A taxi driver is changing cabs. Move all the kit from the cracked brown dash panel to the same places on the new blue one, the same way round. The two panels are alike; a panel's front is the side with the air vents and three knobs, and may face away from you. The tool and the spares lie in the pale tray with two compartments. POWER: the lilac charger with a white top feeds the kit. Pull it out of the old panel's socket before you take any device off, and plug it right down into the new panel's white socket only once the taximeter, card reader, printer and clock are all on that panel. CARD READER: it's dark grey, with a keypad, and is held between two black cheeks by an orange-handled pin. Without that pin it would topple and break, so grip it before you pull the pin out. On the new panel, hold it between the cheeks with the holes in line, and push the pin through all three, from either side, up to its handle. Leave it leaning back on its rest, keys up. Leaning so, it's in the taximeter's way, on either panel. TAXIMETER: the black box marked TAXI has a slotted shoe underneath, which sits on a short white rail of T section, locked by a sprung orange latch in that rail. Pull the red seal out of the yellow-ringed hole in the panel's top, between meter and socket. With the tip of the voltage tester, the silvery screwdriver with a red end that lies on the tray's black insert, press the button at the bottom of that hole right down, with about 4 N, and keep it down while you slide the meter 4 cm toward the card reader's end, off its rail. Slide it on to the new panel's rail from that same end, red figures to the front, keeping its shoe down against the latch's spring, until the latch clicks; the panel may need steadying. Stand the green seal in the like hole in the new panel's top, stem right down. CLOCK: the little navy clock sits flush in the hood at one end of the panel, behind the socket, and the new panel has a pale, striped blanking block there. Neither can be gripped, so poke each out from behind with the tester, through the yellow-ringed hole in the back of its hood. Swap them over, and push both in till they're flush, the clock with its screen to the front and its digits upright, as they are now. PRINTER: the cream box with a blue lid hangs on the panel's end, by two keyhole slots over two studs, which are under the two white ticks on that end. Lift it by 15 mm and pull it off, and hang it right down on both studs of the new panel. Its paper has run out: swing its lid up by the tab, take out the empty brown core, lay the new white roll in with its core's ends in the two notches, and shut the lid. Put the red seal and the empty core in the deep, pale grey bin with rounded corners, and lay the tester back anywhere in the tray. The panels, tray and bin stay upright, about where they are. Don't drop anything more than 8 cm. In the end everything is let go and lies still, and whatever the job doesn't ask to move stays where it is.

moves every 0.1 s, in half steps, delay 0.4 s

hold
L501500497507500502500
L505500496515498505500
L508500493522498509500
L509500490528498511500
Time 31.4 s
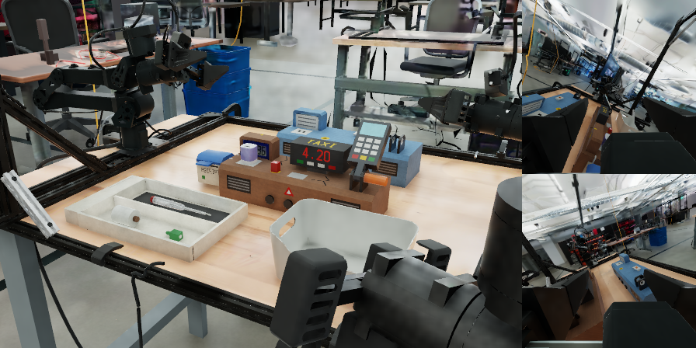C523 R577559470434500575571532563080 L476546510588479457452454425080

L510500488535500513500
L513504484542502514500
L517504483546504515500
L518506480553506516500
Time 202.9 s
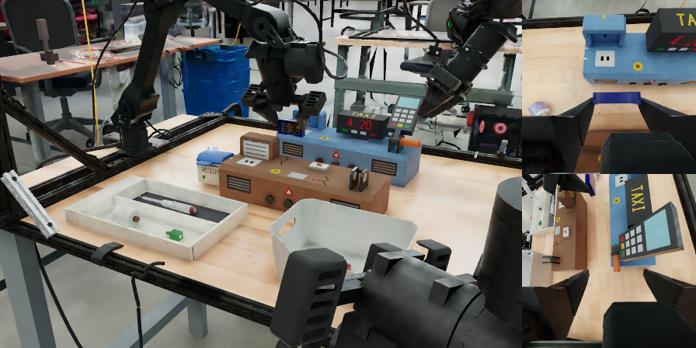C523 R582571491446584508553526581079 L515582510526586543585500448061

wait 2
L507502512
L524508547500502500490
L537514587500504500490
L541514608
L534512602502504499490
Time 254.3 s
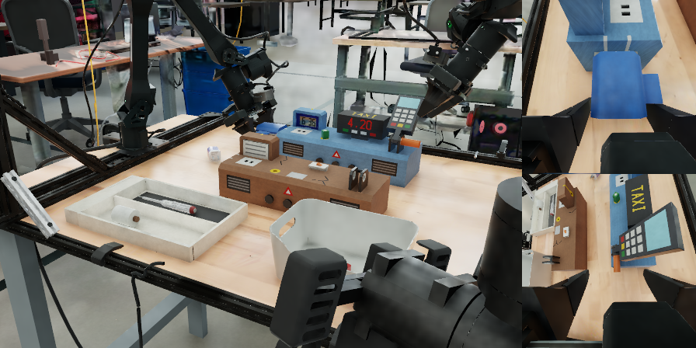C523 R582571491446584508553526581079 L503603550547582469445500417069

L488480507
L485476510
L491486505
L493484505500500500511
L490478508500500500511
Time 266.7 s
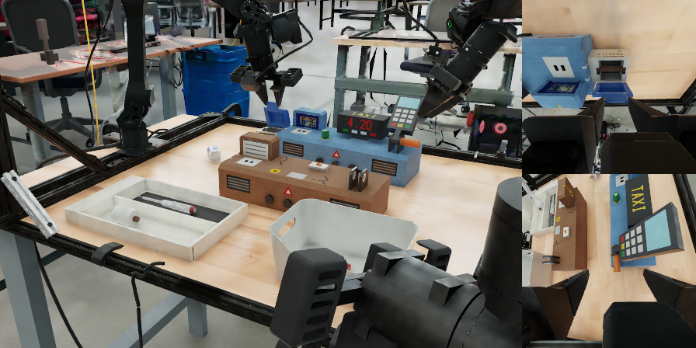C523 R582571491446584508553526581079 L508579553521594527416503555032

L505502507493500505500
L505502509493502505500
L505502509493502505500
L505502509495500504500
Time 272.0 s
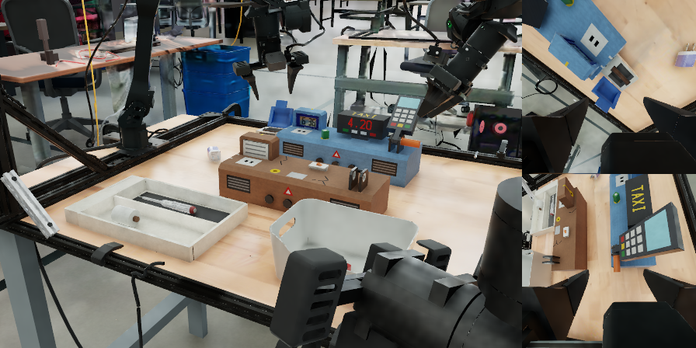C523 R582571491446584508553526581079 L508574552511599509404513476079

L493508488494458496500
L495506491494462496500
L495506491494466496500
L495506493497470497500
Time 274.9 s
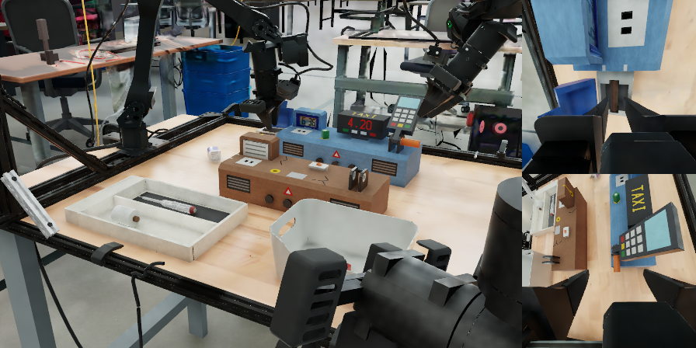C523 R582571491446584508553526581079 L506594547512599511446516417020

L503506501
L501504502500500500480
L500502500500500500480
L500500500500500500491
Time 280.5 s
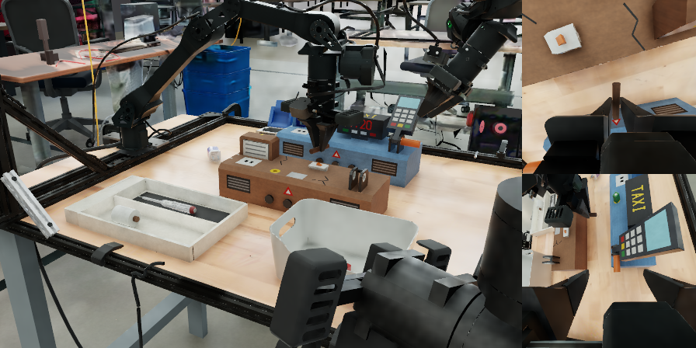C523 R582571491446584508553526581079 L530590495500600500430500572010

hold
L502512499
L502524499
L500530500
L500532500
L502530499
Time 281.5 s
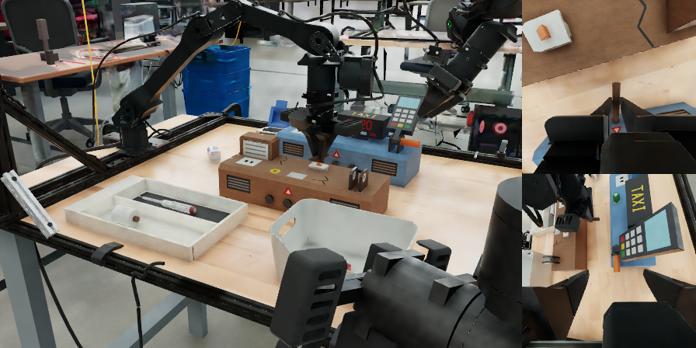C523 R582571491446584508553526581079 L531596496500600499430500571010

L502530499
L500532500
L501524502501498502491
L500516500
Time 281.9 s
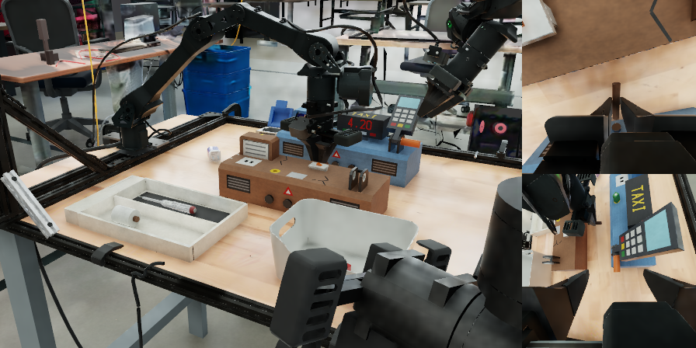C523 R582571491446584508553526581079 L531601496500600499430500571010

L500508500
L499508503
L501508502
L500506500500500500514
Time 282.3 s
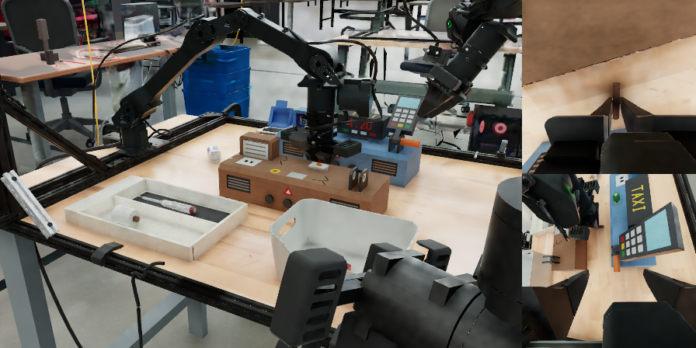C523 R582571491446584508553526581079 L531606496499600500430500571010

L500502500500500500510
L500502500500500500508
hold
hold
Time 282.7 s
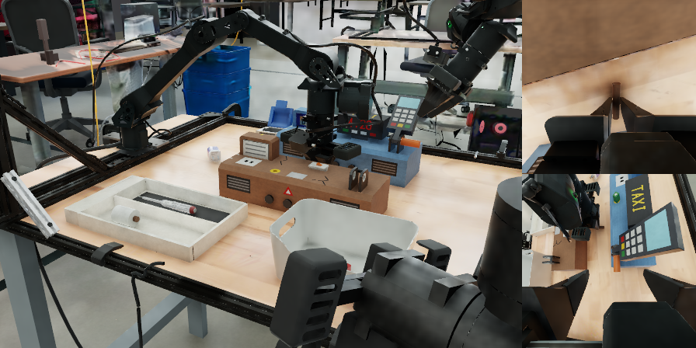C523 R582571491446584508553526581079 L531608496499600500430500571010

hold
L500486500
L500476500
L502468499
L500480500
L500480500500500500540
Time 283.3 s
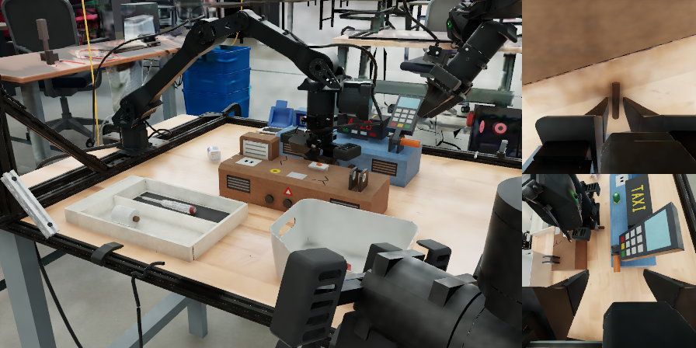C523 R582571491446584508553526581079 L531608496499600500430500571019

L500474500502500499540
L502468499499500498540
L500472500499500498529
L500472500500500500517
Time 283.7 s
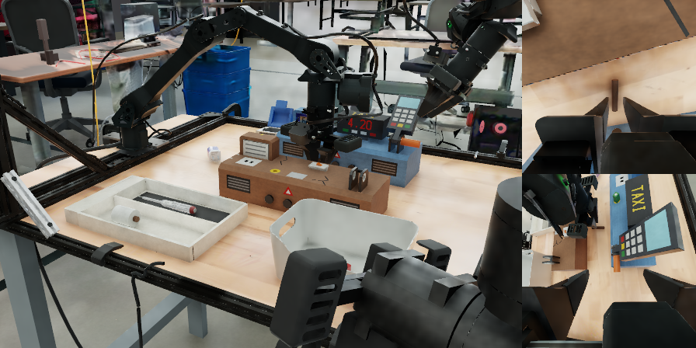C523 R582571491446584508553526581079 L531603496499600500430500571025

L501472502500500500506
L501468502
L499470503
L500468500
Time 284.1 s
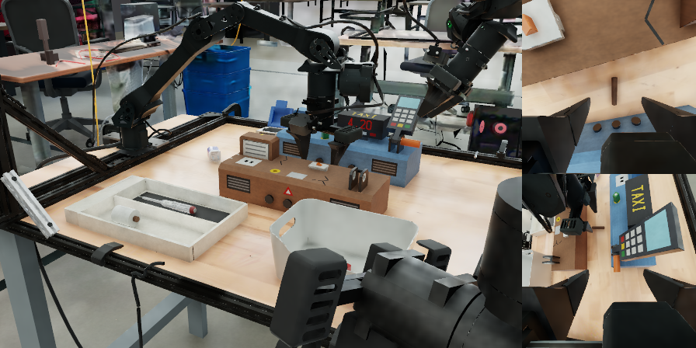C523 R582571491446584508553526581079 L531598496499600500430500571076

L500468500
L500472500
L500486500
L502494499
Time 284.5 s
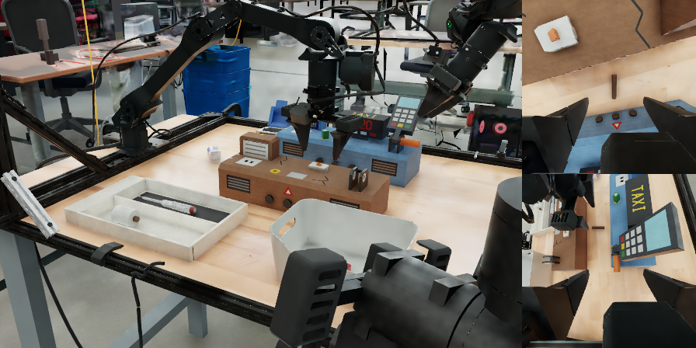C523 R582571491446584508553526581079 L531592496500600500430500571079

hold
hold
hold
L496494495
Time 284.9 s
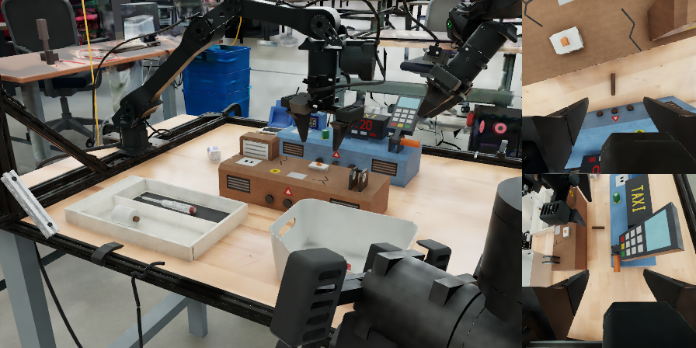C523 R582571491446584508553526581079 L531588496499600500430500571079

L489482483498502494500
L476466466496502489500
L460448451492502484500
L445438444488502481500
L432434438486502480500
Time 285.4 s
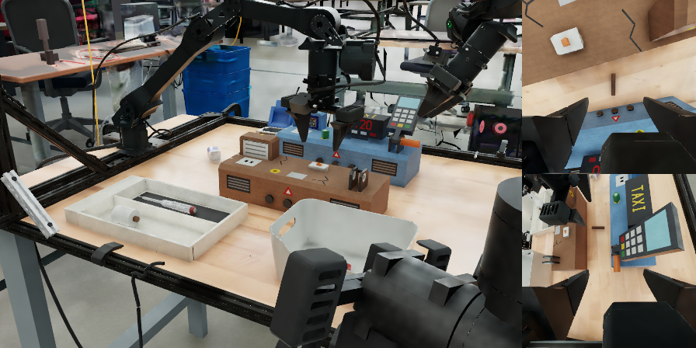C523 R582571491446584508553526581079 L530587495500600500430500571079

L420434441483502479500
L407438447481502477500
L401444454479504478500
L400454463476504481500
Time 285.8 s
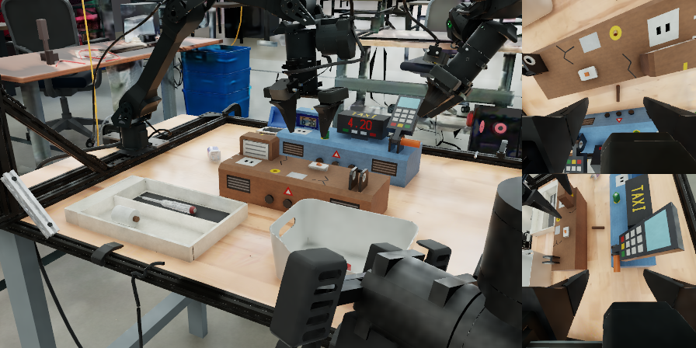C523 R582571491446584508553526581079 L521577485511599494432512572079

L407464475477504485500
L415474485478504487500
L430482490481504490500
L447488495486502492500
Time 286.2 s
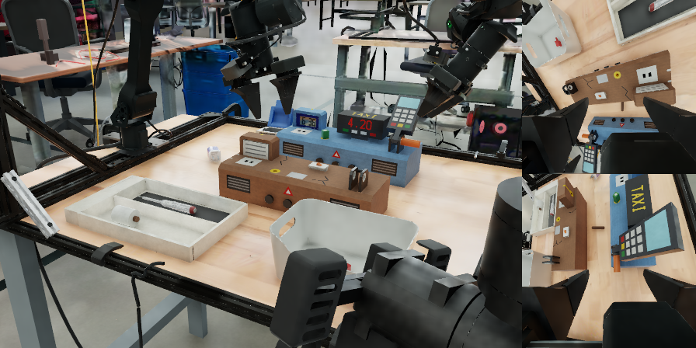C523 R582571491446584508553526581079 L503564474525595480437532571079

L469492497492500497500
L489498500
hold
hold
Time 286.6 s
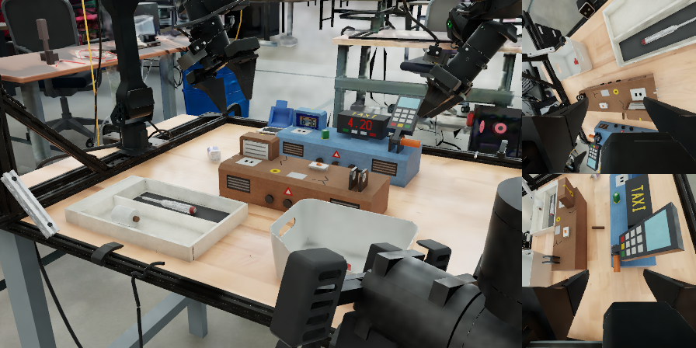C523 R582571491446584508553526581079 L487559471532588466442547567079

hold
hold
hold
R489474500513494499500
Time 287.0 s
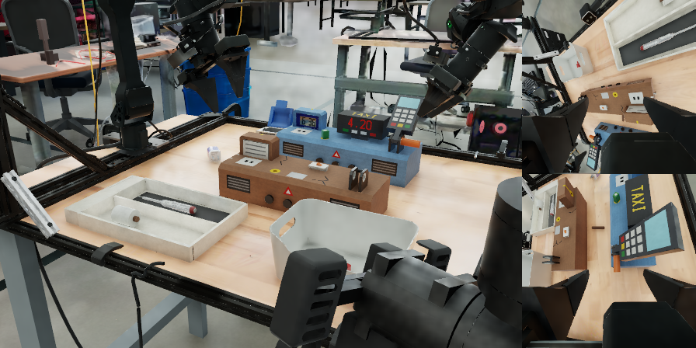C523 R582571491446584508553526581079 L484558471533587464443549566079

R474422499534484500500
R468404495539482502500
R483444496522490502500
R497486499
R500502500
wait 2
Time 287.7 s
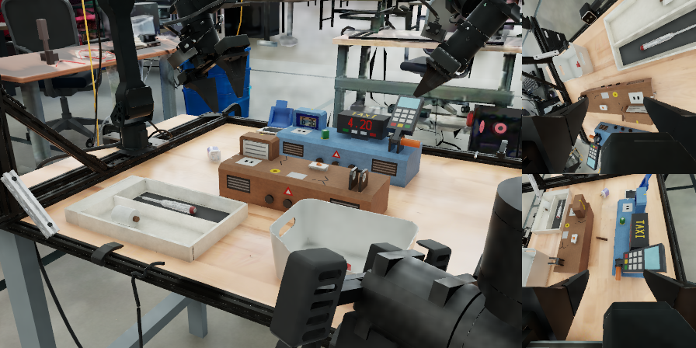C523 R578559491445581519545511589079 L484558471533587464443549566079

hold
hold
R497500503501498497500
R486504509502490493500
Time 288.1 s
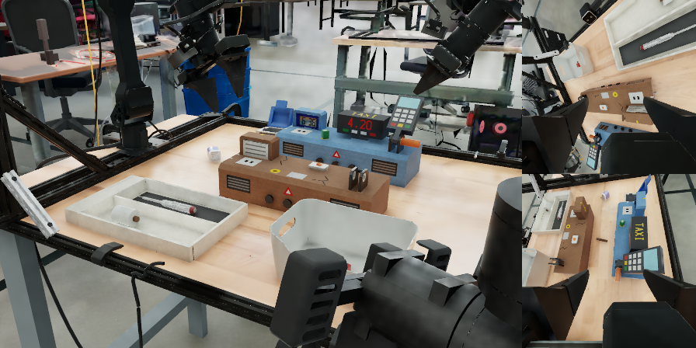C523 R578558491445581519545510589079 L484558471533587464443549566079

R473510519503480486500
R459520526505468479500
R446530531508458476500
R433540532510450470500
R421552528511444466500
R411560525511438466500
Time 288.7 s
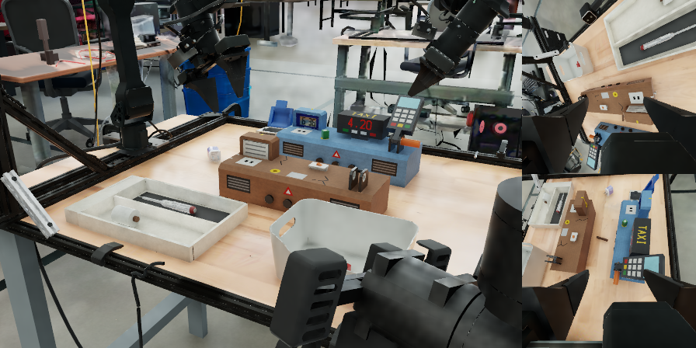C523 R574560493448584515537506593079 L484558471533587464443549566079

R406570516511434466500
R404576506511434466500
R407582497511436468500
R415580489508440471500
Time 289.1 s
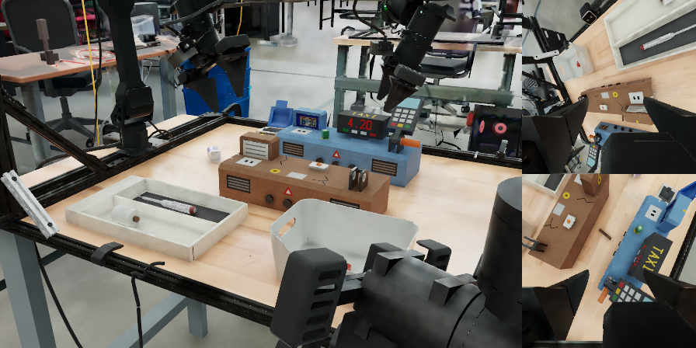C523 R560569499463593505501495600079 L484558471533587464443549566079

R425576483507446474500
R440564482507454478500
R457550482504464483500
R474530488503478490500
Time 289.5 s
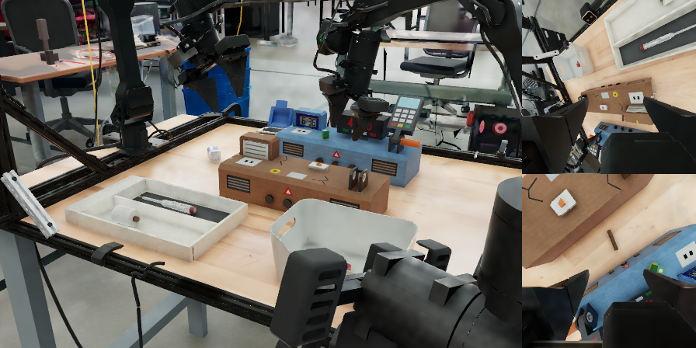C523 R541585499484599500456493589079 L484558471533587464443549566079

R490512495500492496500
hold
hold
hold
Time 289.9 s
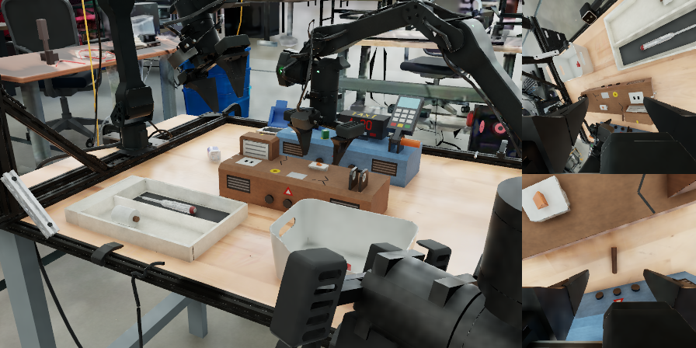C523 R531597496498600500431498572079 L484558471533587464443549566079

hold
R500520500500500500460
R503540501500502500460
R501546502500502500460
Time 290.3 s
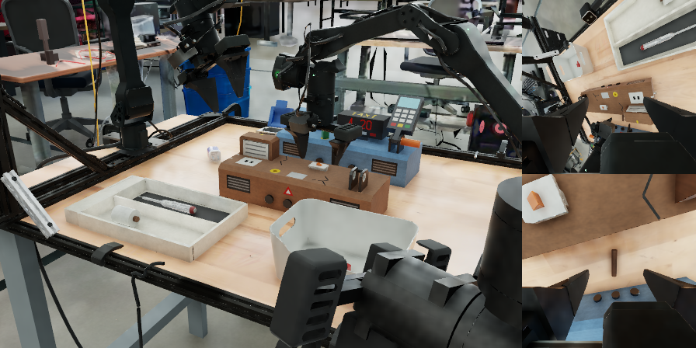C523 R530598495499600500429499570079 L484558471533587464443549566079

R501544502500500500472
R498528501500500500484
R500514500500500500495
R498506501
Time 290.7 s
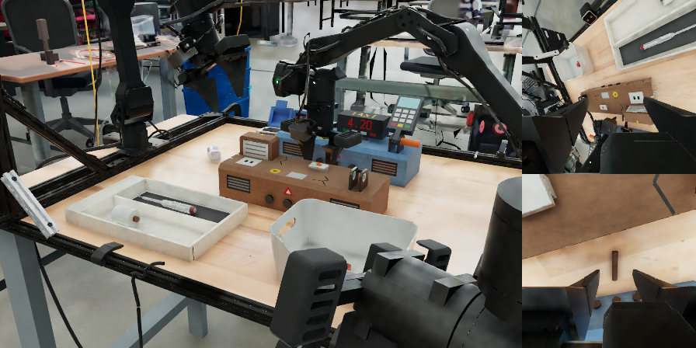C523 R530603495499600500429499571041 L484558471534587464443549566079

R500504500
R500502500500500500481
R500502500500500500480
R500500500500500500491
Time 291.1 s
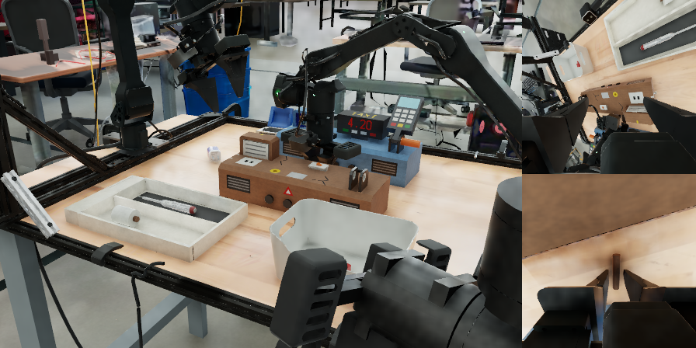C523 R530608496499600500430499571020 L484558471534587464443549566079

R500500500500500500491
R500500500500500500491
R500458500
R502414499
